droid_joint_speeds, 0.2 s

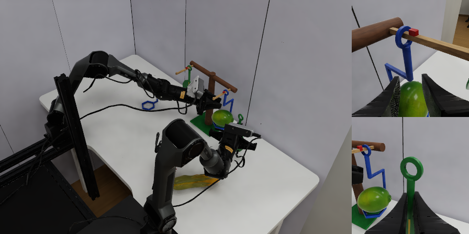R joints -8 97 -30 -33 -64 13, 414 -254 227, 93 36 -6, 36 -93 0, 8. L joints -39 124 -85 20 -22 -16, 473 -103 211, 67 -70 -24, -72 -69 0, 30. Camera -341 -748 1080, 50 54 -68, 74 -68 0

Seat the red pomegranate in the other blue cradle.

[0.00, 0.00, 0.00, 0.00, 0.00, 0.00, 1.00, 0.05, -0.39, 0.76, -0.13, -0.37, 0.17, 0.70]
